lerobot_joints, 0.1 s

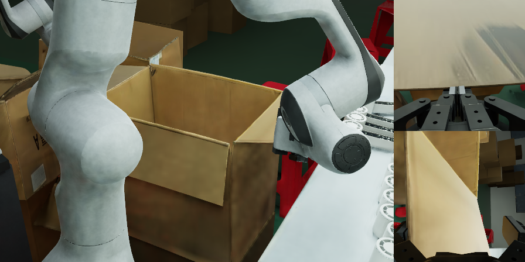R joints -8 14 -19 -141 94 108 82, 519 -336 176, 58 75 -33, 32 16 93, 85. L joints 48 33 -10 -117 -41 112 99, 461 474 70, 11 -78 -61, -98 -19 7, 1. Camera -314 -893 688, 60 64 -48, 73 -69 0
{"right_j1.pos": -7.9, "right_j2.pos": 14.0, "right_j3.pos": -18.6, "right_j4.pos": -140.6, "right_j5.pos": 93.7, "right_j6.pos": 108.1, "right_j7.pos": 81.7, "right_grip.pos": 100, "left_j1.pos": 48.2, "left_j2.pos": 32.8, "left_j3.pos": -10.4, "left_j4.pos": -117.0, "left_j5.pos": -41.3, "left_j6.pos": 112.0, "left_j7.pos": 99.1, "left_grip.pos": 1}

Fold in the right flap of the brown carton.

{"right_j1.pos": -5.4, "right_j2.pos": 6.4, "right_j3.pos": -18.6, "right_j4.pos": -139.9, "right_j5.pos": 84.1, "right_j6.pos": 111.2, "right_j7.pos": 91.1, "right_grip.pos": 100, "left_j1.pos": 48.8, "left_j2.pos": 22.9, "left_j3.pos": -10.9, "left_j4.pos": -121.8, "left_j5.pos": -43.0, "left_j6.pos": 108.7, "left_j7.pos": 97.0, "left_grip.pos": 0}
